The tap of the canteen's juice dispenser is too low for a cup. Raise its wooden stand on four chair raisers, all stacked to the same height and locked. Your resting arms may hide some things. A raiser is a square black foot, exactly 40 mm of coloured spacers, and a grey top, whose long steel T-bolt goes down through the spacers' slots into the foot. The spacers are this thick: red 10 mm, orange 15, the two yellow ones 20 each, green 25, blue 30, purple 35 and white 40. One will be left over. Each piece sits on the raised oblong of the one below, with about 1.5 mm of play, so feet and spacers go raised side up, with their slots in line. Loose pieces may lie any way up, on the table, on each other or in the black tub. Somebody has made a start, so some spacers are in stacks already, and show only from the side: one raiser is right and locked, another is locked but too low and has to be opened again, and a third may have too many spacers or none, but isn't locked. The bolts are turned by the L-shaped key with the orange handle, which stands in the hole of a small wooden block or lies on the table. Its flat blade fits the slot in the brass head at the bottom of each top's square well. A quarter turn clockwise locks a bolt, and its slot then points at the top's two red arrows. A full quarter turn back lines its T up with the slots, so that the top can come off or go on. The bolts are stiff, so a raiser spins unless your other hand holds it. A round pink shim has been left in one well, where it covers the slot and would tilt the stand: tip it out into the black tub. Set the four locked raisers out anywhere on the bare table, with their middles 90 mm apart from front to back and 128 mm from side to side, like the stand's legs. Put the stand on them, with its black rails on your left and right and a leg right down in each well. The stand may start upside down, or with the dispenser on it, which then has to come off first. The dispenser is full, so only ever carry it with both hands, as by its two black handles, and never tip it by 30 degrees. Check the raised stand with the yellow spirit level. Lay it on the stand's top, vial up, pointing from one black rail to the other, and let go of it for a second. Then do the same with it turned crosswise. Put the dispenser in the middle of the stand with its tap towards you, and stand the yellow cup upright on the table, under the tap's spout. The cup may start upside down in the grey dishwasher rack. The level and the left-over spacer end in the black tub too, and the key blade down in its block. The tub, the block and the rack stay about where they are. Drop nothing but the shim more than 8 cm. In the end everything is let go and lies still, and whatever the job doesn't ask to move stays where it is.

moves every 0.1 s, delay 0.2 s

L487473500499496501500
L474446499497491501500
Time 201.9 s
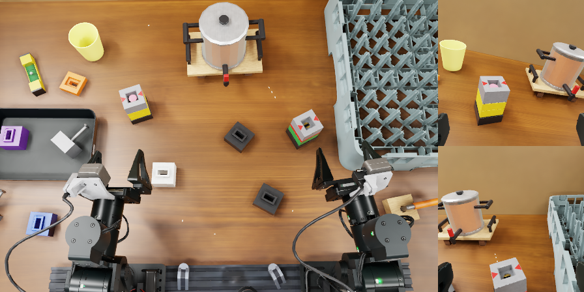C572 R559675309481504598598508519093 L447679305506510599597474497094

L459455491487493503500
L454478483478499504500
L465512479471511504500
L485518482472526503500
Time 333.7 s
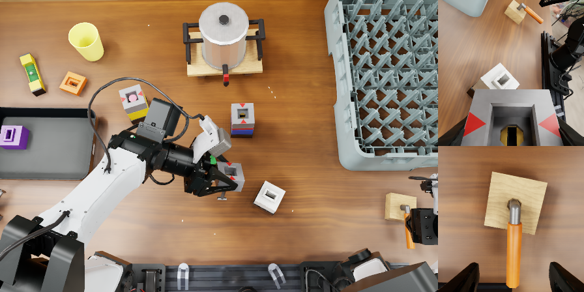C572 R606702274499598519600501502054 L510687292588543478502452412053

L540490493524525480490
L540490494525525479490
L535492493521522480490
L530494493519519481490
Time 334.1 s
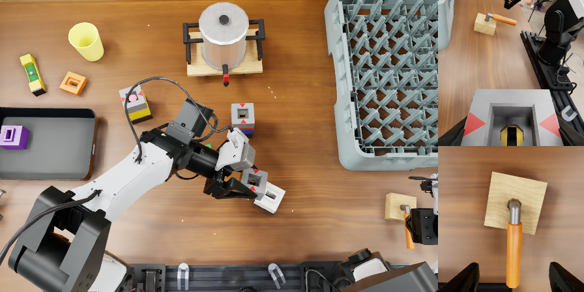C572 R606702274499598519600501502054 L521687290587535466475473407053

L521496496515514484490
L515498498512510487490
L509498501508506491490
L507497501504504495490
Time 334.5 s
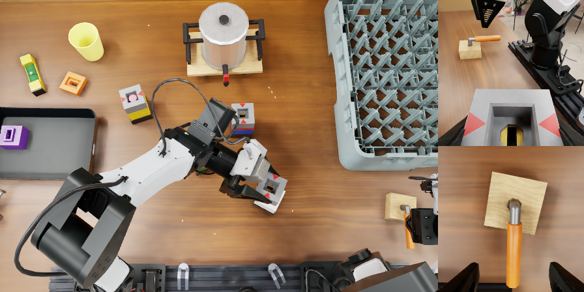C572 R606702274499598519600501502054 L528687288586528458457497410053

L505498500501503497490
L505498501
L505498501
L506498501
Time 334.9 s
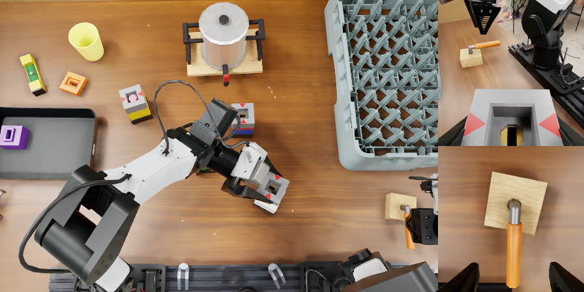C572 R606702274499598519600501502054 L528687288586527457455500411053

L505498501
L503498501
L501499501
hold
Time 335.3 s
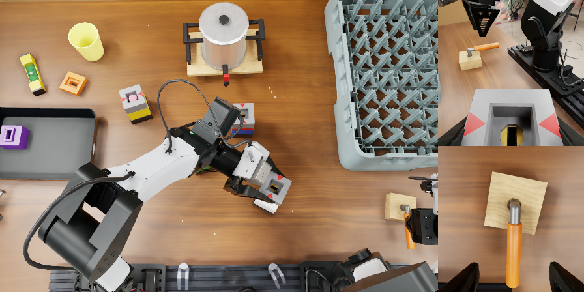C572 R606702274499598519600501502054 L529686288586526456454501411053

hold
hold
hold
L501500501500499501490
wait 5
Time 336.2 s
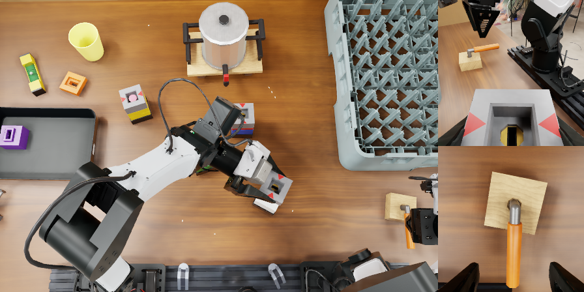C572 R606702274499598519600501502054 L530686288586525455454500411053

hold
hold
hold
hold
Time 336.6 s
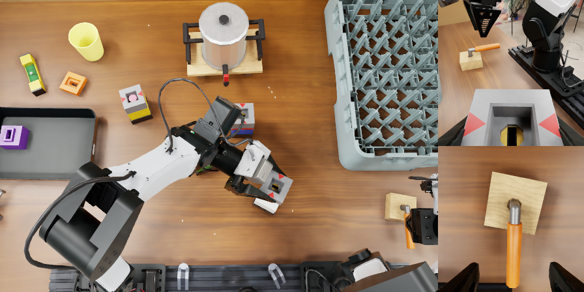C572 R606702274499598519600501502054 L530687288586526456454500411053

hold
L499502499502500499490
L499504499504500498490
L498505498503500498490
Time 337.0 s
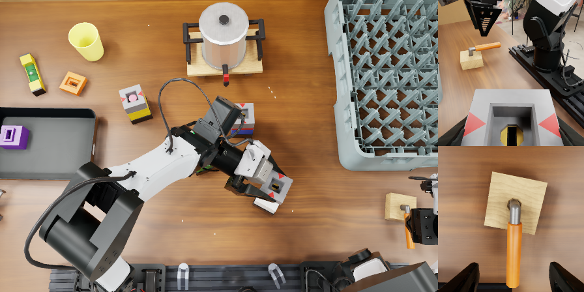C572 R606702274499598519600501502054 L530687289586526456455501411053

L497506495
L496506494
L496505494
L496505495
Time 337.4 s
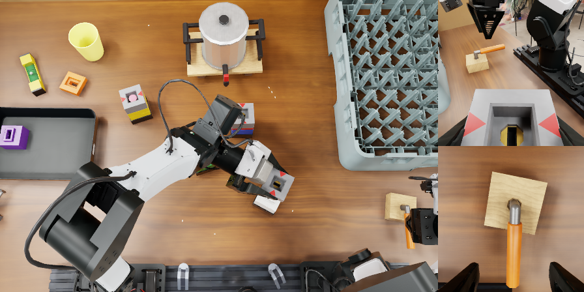C572 R606702274499598519600501502054 L531686290587526458455506411053

L496505495
L497503496
L498502498
hold
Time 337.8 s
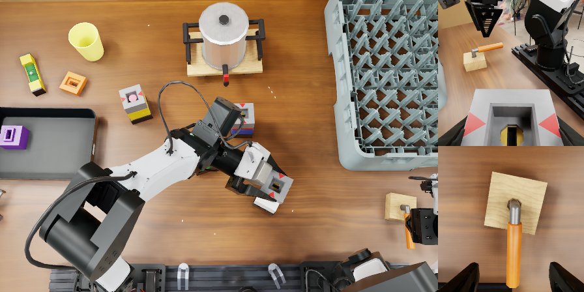C572 R606702274499598519600501502054 L530688289587526457455504411053

hold
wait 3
L499500500499500501490
L499502499
L500504500
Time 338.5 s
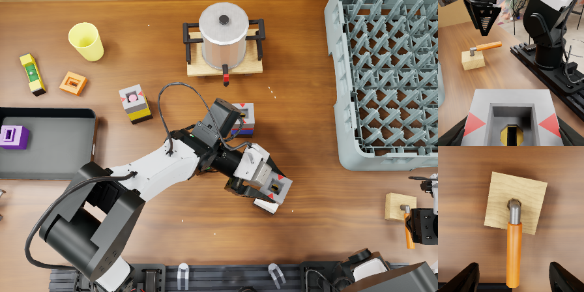C572 R606702274499598519600501502054 L530688288586526457455503411053

L500506501499500501490
L500509501498500502490
L500512501497500502490
L501512501497500502490
L501513502497500502490
L501512502497500502490
L501511502497500502490
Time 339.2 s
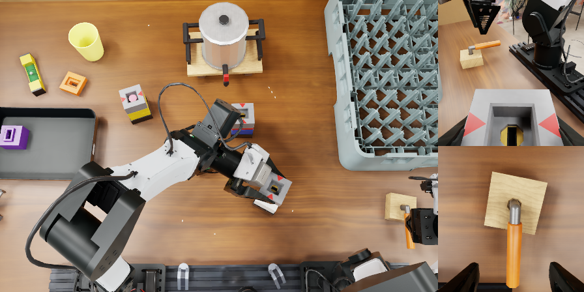C572 R606702274499598519600501502054 L529689288586526457455502411053

L501510502
L501509502
L501509502
L501506502
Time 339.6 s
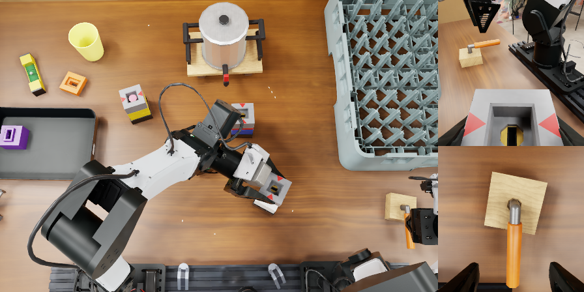C572 R606702274499598519600501502054 L529690288586526456455500411053

L501502502
hold
L501499502
L501499502
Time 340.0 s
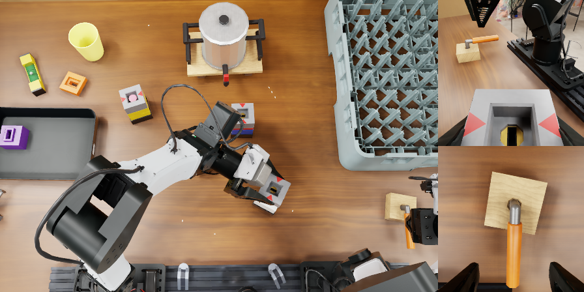C572 R606702274499598519600501502054 L529692288586527456455498411053

L501498502
L501498502
L501498502
L501498502
L500498501
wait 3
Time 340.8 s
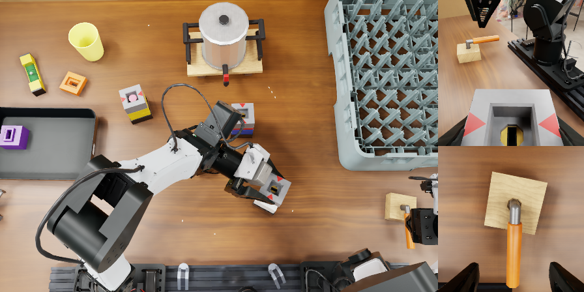C572 R606702274499598519600501502054 L530692288586527456455499411053

L497507498
L494514496499500501490
L494521495
L493527494
L493529494497500502490
L494529494497500502490
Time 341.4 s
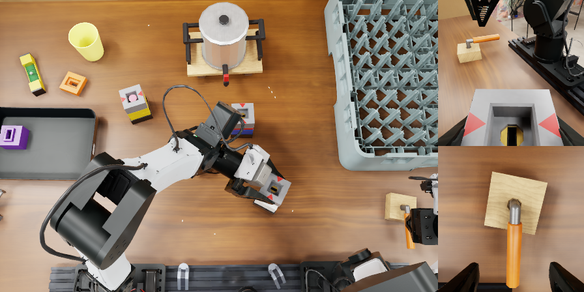C572 R606702274499598519600501502054 L530696289586527456454501411053

L495525495
L496522494497500501490
L496517495
L496514495497500502490
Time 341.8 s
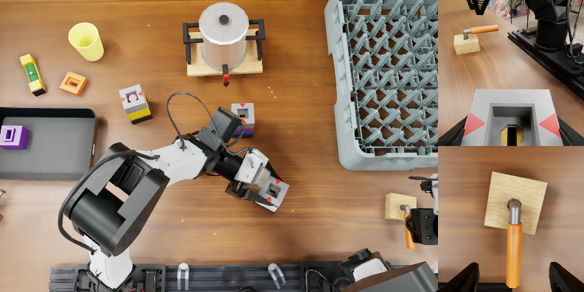C572 R606702274499598519600501502054 L530701289586526456454502411053

L496511494498500502490
L497508495
L496507495
L496507495
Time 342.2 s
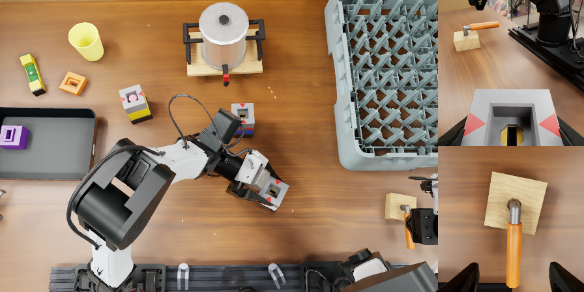C572 R606702274499598519600501502054 L531703289586526456454502411053

L496507495
L496507494
L496507495
L497506496
L498504497
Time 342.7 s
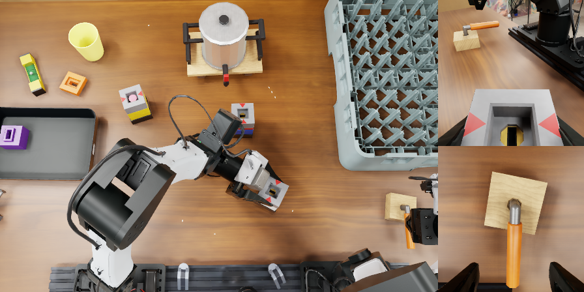C572 R606702274499598519600501502054 L530704289586526455454501411053

L498503498
L498503498
L499503499
L499503499
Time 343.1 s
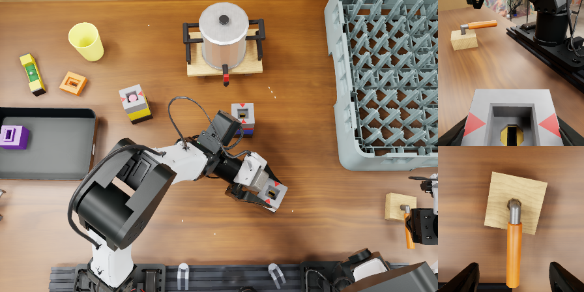C572 R606702274499598519600501502054 L530704288586526455453501412053

L499503499
L499503499
L499503500
L499503500
L499503500
L499503500
L499503500
L499502500
L498505495498495502490
L497507491497492503490
L501509495494484506490
L507511500492479509490
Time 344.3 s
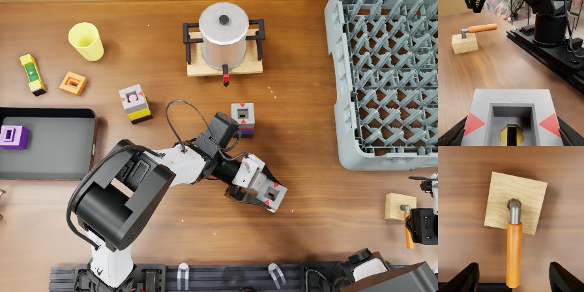C572 R606702274499598519600501502054 L529704287588523458455506411053

L512512504489475510490
L516511509489473510490
L518510513490471508490
L518507516491471506490
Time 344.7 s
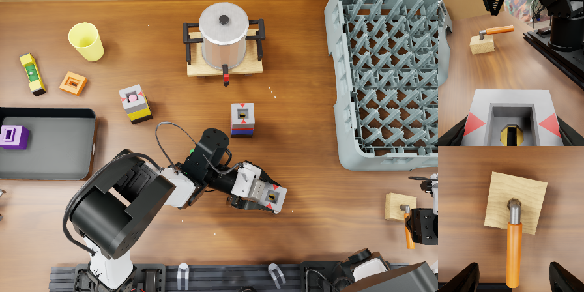C572 R606702274499598519600501502054 L531704287594523475473507404053

L518506518493470504490
L517504522495470503490
L515503524496470502490
L513502526497471502490
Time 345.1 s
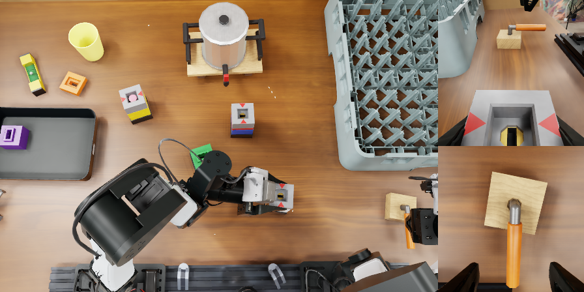C572 R606702274499598519600501502054 L536704288597524499498502400053

L509502527498474501490
L505501527499477500490
L502501523500484500490
L501501517500489500490
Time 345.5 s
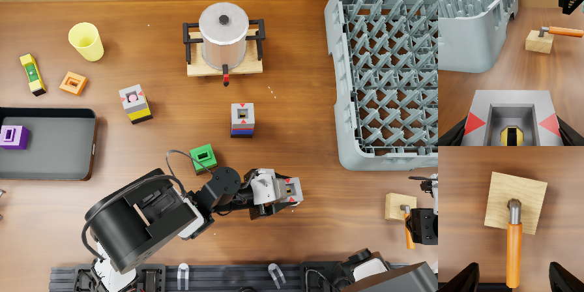C572 R606702274499598519600501502054 L540704293595525520520500402053

L501501513500493500490
L502501510501495500490
L502501508501496500490
L502501507501497501490
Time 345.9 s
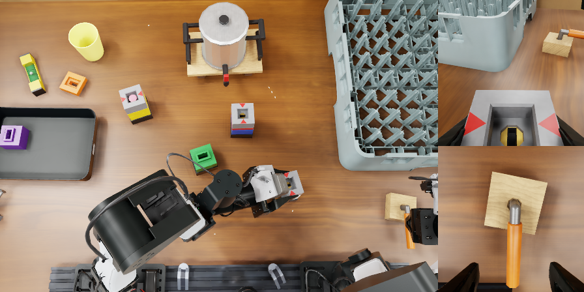C572 R606702274499598519600501502054 L539704295593525526527500404053

L502501506
L502501506
L502500504
L501501502
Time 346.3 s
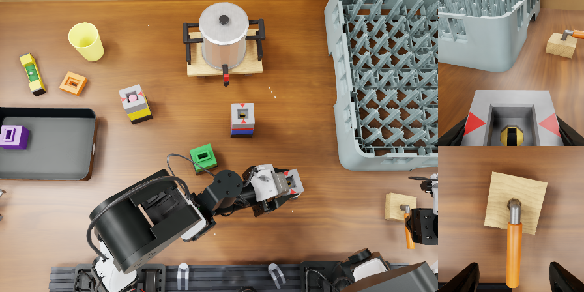C572 R606702274499598519600501502054 L540704297592525529530500405053

hold
hold
hold
L501499499500501500524
L501500499500501500524
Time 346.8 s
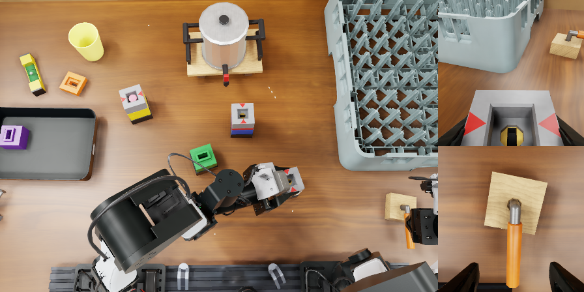C572 R606702274499598519600501502054 L540705297592527530531500405057

L502494499501502498515
L504486498502502495500
L504486498502502495500
L503489498501502496500
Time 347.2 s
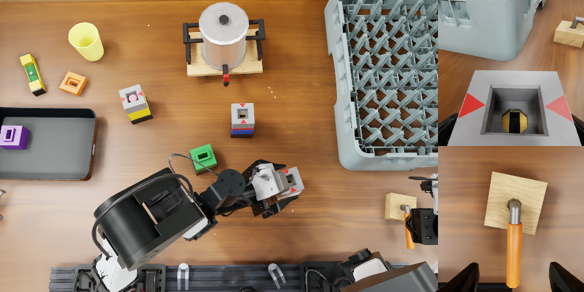C572 R606702274499598519600501502054 L539708297591529530532500405075

L485487493
L468484488501501498500
L459482486
L461485488
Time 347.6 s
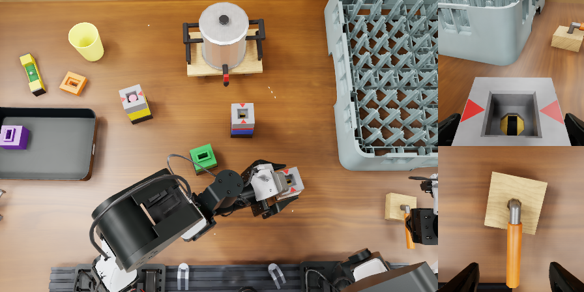C572 R606702274499598519600501502054 L535705295591528530531500405075

L471482493502501497500
L478479497504501496500
L474466512504497497500
L465457524503493499500
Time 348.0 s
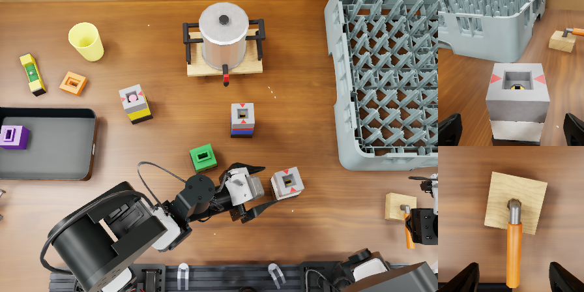C572 R606702274499598519600501502054 L525698294592523532533502406075

L450445534503490500517
L443441537502489502517
L441443538501490504509
L443445535500492506500
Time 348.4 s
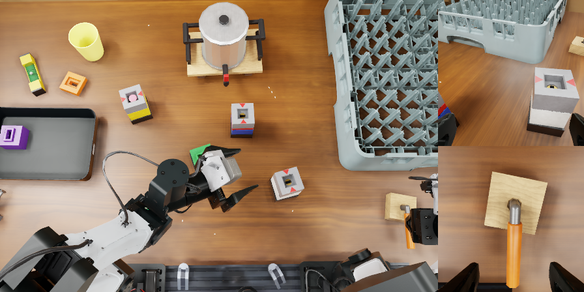C572 R606702274499598519600501502054 L504686306583533545548498413092

L444455533497493508500
L444459532496494508500
L444458533497494508500
L443460535497495508500
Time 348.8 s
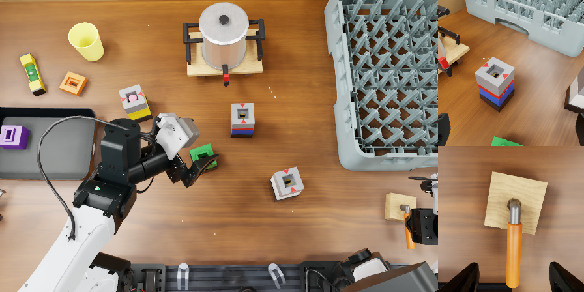C572 R606702274499598519600501502054 L482674316571548552562492422092

L442467534497495508500
L440473534496494509500
L439497531495494509500
L438517532494493509500
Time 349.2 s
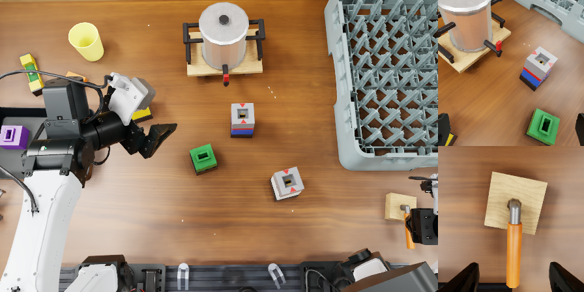C572 R606702274499598519600501502054 L464666325562559552571488430092

L439536530493493509500
L440543530492492510500
L439541531494491511500
L437539534495490511500
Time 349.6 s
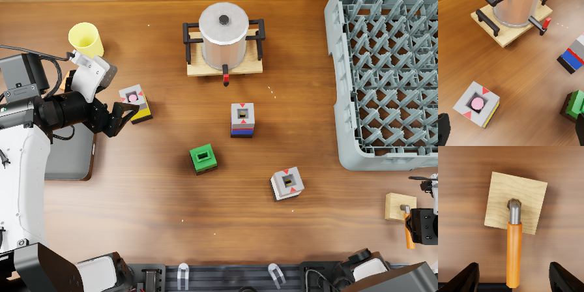C572 R606702274499598519600501502054 L443676335552569551578487439092

L434537537495490511500
L433539536494489511500
L434539536494489511500
L434539534494488511500
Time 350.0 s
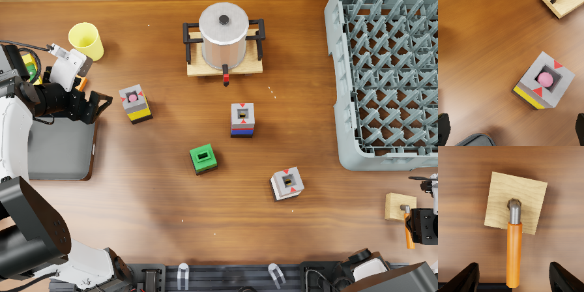C572 R606702274499598519600501502054 L420691347537578551587491451092

L441534530494489511500
L447530525494489510500
L461521516495491508500
L471514508496492506500
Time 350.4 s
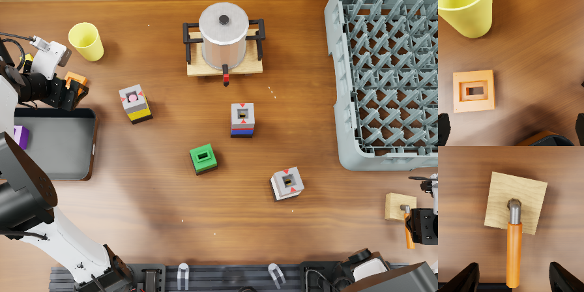C572 R606702274499598519600501502054 L404701355525584549591497459092

L482507504498494503500
L488503503499496501500
L492503503499497500500
L493503503499497500500
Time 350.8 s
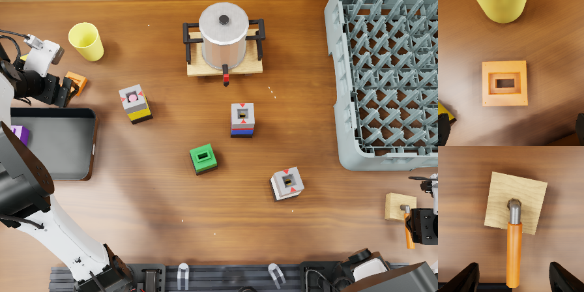C572 R606702274499598519600501502054 L399704356518586547593501463092

L494504502499497499500
L495505502
L496504501
L497502500
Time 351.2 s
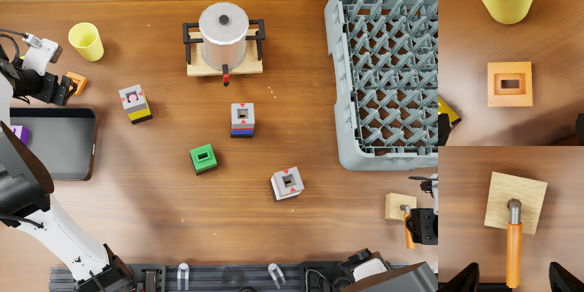C572 R606702274499598519600501502054 L398704357518586547593501464092

hold
hold
hold
hold
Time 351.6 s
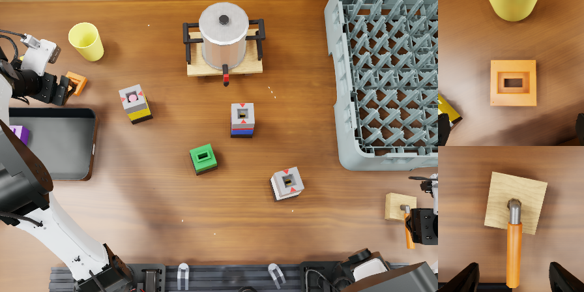C572 R606702274499598519600501502054 L397705357517586547594500465092

hold
L506517503499501500500
L512534507497501499500
L514542511497501499500
L517544512496501498500
L516532512498501499500
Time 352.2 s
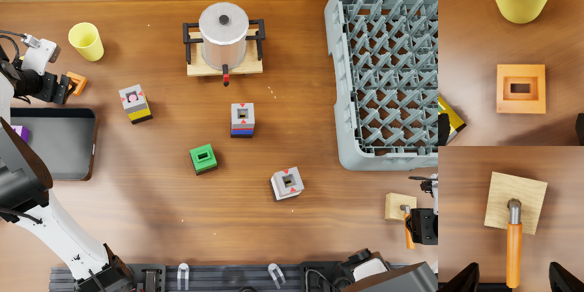C572 R606702274499598519600501502054 L396712361517586548594501466092

L513522511
L509510509501500500500
L507504508
L507501507
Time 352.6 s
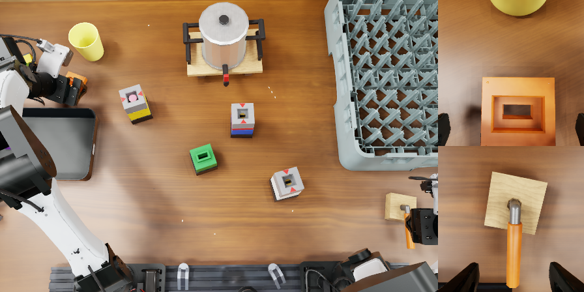C572 R606702274499598519600501502054 L398719363517587547594499467092

L508501505
L508501505
L508501505
L508500505
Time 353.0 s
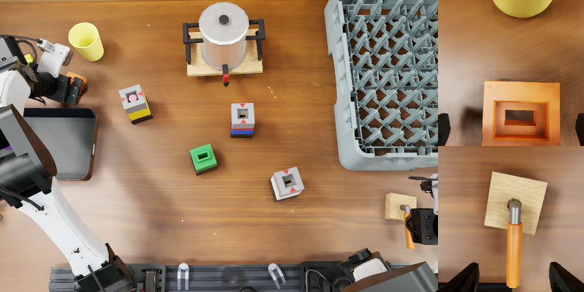C572 R606702274499598519600501502054 L398719364517587547595499468092

L507501504
L506501503
L503501502
L501501500
hold
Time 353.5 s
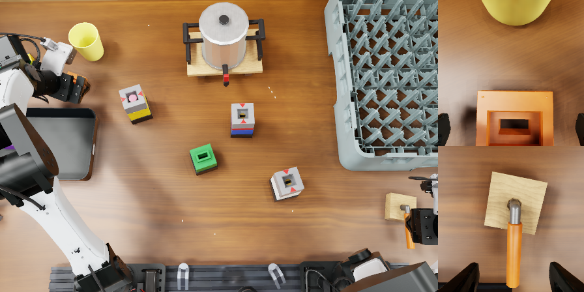C572 R606702274499598519600501502054 L400719365517586548594500466092

hold
hold
L500500500500500501460
L500500500500500501460
L501500499500500500470
